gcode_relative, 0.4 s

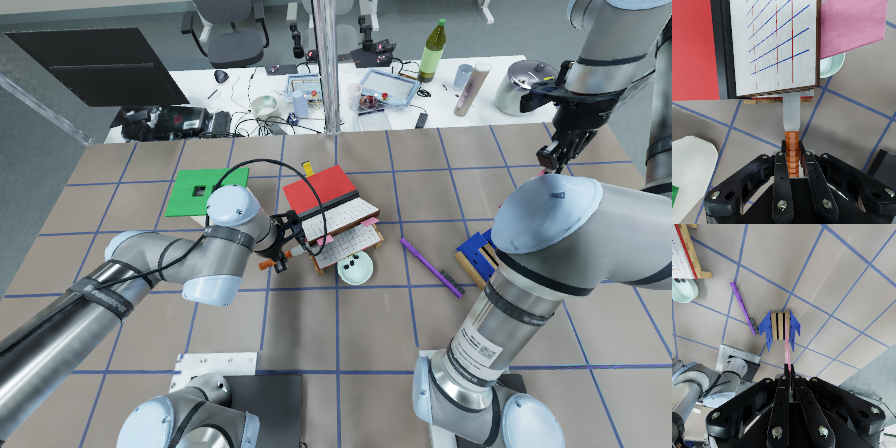R 479 -486 380, -35 -18 -92, 46 -89 0, 3. L 376 148 173, 1 -2 -100, -91 -41 0, 21. Camera 181 -34 810, 42 3 -91, -2 -100 -5

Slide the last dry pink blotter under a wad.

T1 G91 G1 X3.2 Y47.6 Z-11.3 A-5.1 B0.4 C17.5 S0.3
T2 G91 G1 X0.0 Y0.0 Z0.0 A0.0 B0.0 C0.0 S0.0
